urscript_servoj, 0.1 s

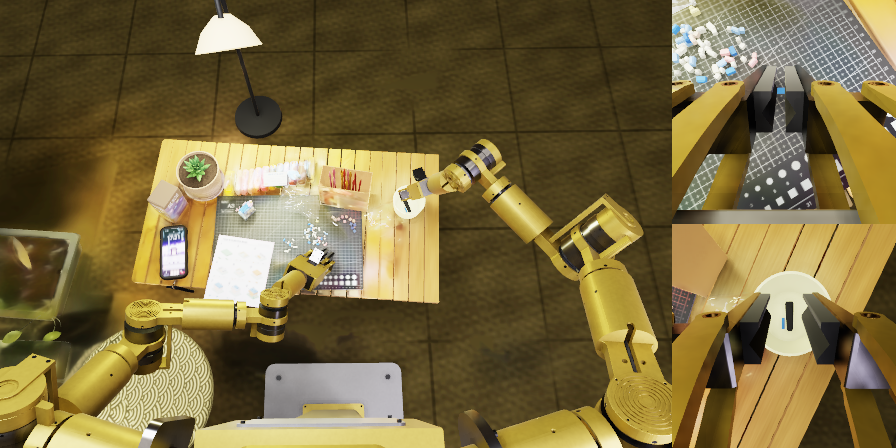R joints -33 65 37 -57 46 72 20, 612 -230 126, 32 12 -94, 34 -94 0, 25. L joints 47 91 1 -65 -10 58 -74, 457 9 32, 49 -29 -82, -50 -87 1, 6. Camera 71 -33 1379, 34 1 -94, -1 -100 -2
servoj([-0.5792, 1.1403, 0.6449, -1.0030, 0.8077, 1.2519, 0.3407]) # right
rq_move(185) # right
servoj([0.8286, 1.5842, 0.0138, -1.1298, -0.1819, 1.0169, -1.2935]) # left
rq_move(238) # left

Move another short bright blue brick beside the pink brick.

rq_move(183) # right
servoj([0.8333, 1.5979, 0.0185, -1.1115, -0.1749, 1.0228, -1.3080]) # left
rq_move(246) # left
